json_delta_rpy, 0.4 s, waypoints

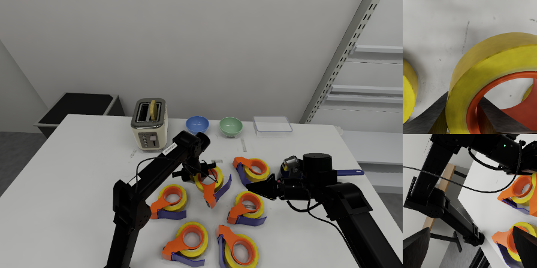R 215 -101 297, 13 95 -27, 40 -30 -87, 86. L 347 57 100, -2 -20 -98, 19 -96 19, 26. Camera -65 38 802, 70 2 -72, 4 -100 2

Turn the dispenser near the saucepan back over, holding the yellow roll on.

{"right": {"position": {"x": 1.6, "y": -4.3, "z": -19.4}, "rotation": {"roll": -3.4, "pitch": -1.5, "yaw": -0.9}, "grip": 1.00}, "left": {"position": {"x": -4.6, "y": 7.8, "z": -55.3}, "rotation": {"roll": 7.3, "pitch": 4.6, "yaw": 2.4}, "grip": 0.00}}
